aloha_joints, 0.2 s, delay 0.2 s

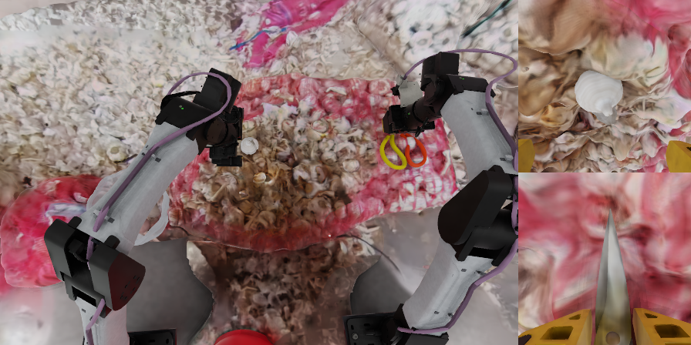R joints -12 131 114 -59 -4 -12, 494 -394 123, 25 1 -97, 1 -100 -1, 25. L joints -29 128 120 -58 6 -112, 453 27 178, 29 -28 -92, 94 -9 33, 76. Camera 143 -4 789, 34 -2 -94, -7 -100 0
[-0.514, 2.241, 2.086, -1.012, 0.101, -1.963, 0.81, -0.212, 2.287, 1.991, -1.026, -0.063, -0.207, 0.26]

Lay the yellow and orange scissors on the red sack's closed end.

[-0.516, 2.250, 2.094, -1.023, 0.107, -1.965, 0.79, -0.213, 2.286, 1.990, -1.003, -0.063, -0.208, 0.00]
